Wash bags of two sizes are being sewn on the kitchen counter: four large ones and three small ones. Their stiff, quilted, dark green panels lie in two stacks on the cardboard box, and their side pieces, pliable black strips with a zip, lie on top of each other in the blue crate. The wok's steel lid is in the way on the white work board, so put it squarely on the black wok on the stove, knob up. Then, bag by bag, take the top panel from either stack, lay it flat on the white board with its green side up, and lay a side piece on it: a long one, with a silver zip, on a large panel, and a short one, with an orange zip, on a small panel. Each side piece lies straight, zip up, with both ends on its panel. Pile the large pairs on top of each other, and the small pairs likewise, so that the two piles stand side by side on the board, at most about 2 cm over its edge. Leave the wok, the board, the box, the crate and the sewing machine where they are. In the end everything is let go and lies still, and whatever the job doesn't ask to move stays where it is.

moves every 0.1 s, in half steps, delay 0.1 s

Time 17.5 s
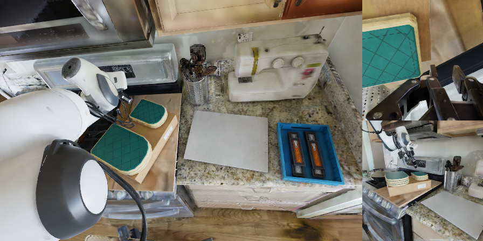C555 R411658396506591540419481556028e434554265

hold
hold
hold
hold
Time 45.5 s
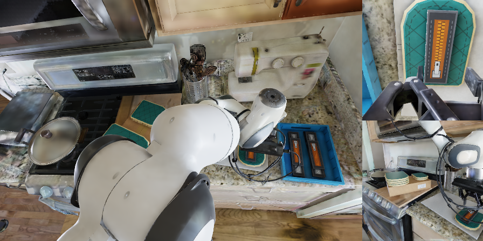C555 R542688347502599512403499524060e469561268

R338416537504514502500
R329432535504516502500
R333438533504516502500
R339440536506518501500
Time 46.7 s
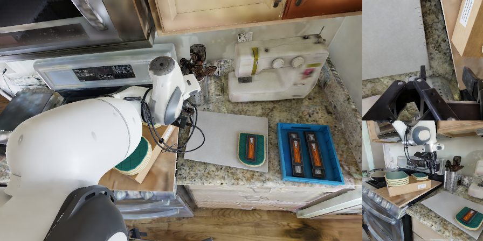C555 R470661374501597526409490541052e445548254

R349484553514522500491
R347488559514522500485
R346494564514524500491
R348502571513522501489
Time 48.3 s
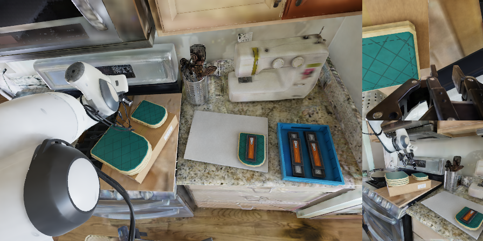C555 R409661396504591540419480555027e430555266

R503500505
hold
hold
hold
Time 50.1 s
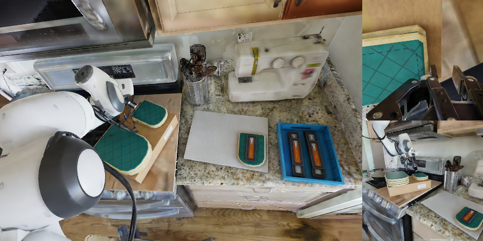C555 R413671396507593536420483558027e430558271

R547498451500496507500
R544498447500496507500
R540498448500494507500
R524484456500494507500
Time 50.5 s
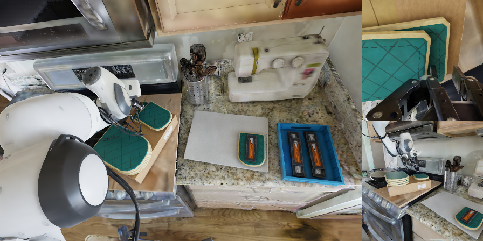C555 R421670393506593536420483558027e432556269

R509468466500496507500
R513446465501492516500
R521430460502490525500
R551440443501486538500
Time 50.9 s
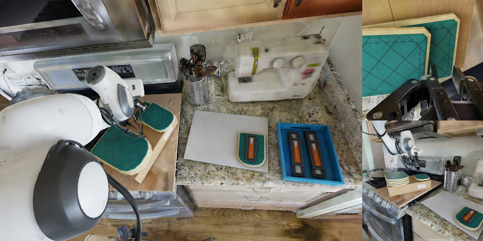C555 R423667391503593536421480557027e435554265

R557456441503486534500
R573474433503484538500
R556486440504486531500
R568490432505482540500
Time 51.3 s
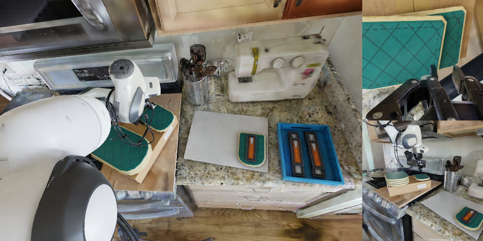C555 R433661386484592536423466554027e441550259

R585486425506480549500
R602484419508476559500
R617482419513478563500
R606488431521482565500
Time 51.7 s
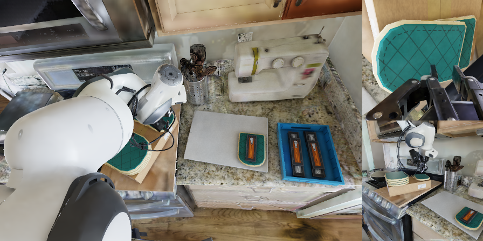C555 R445661376458585532430447548027e447549255

R590496448528486565500
R567512468536492562507
R555528481541496559507
R547540491545500559509
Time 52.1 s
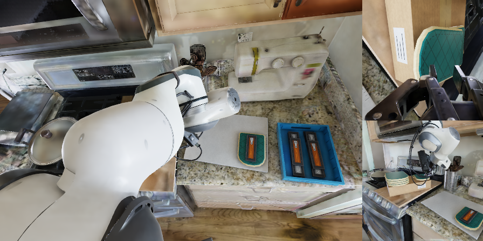C555 R459660365431563535449422536032e457550256

R544544498547504558500
R542542502546506552506
R540540507542508546500
R525538517531508532500
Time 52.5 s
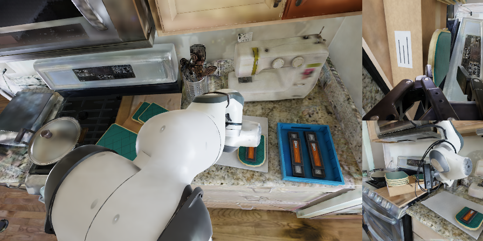C555 R463666361416533543473406520040e469558263

R509534525523508521500
R503520527515506509500
R500504526512506504500
R504494521511506502500
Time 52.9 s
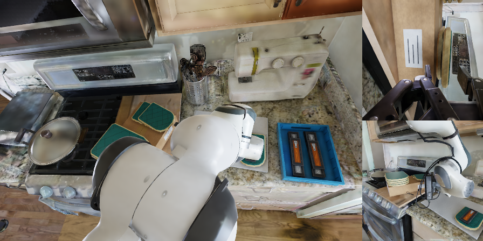C555 R464673362413520546484402513042e477566269

R508490519510508501500
R508492516508508502500
R507494514508508502500
R505496508507506500500
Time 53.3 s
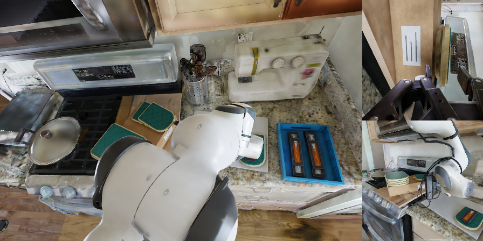C555 R464672363413519547485402511042e478567269

R505500504504506499500
R504502499
R503504498
R501504497
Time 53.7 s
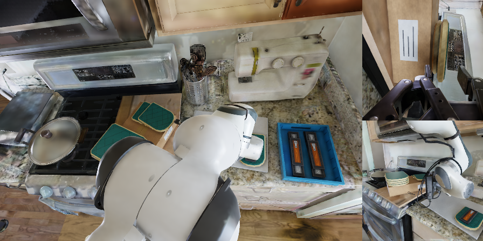C555 R465671364414517549486401508042e478567269

R498504497
R497502499
hold
hold
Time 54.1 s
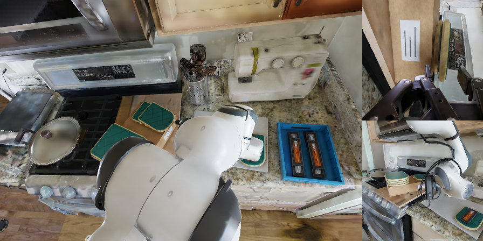C555 R465672364415517550486401509042e478567269

hold
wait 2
R492496491500508500500
R485498484500516500500
R479498475500522500500
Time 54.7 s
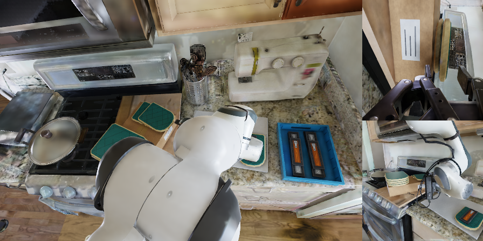C555 R465672364416517551486401509042e478566268

R476496470499524498500
R470494484499516498500
R467492497499508498500
R464492514
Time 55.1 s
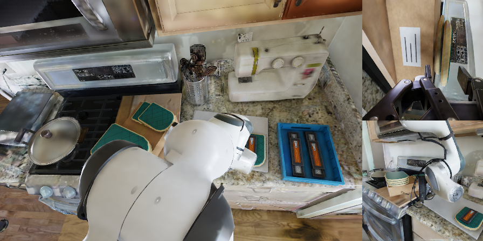C555 R462672362422517560487401511042e475562266

R461496525
R461498528
R463500527
R474490519500500500489
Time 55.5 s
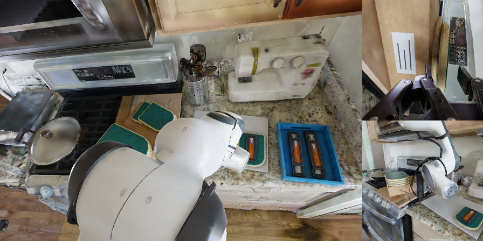C555 R457671365422517560487401511042e473561265

R486478512500500500489
R497470507500500500482
R499464503499500498490
R498470501497500499471
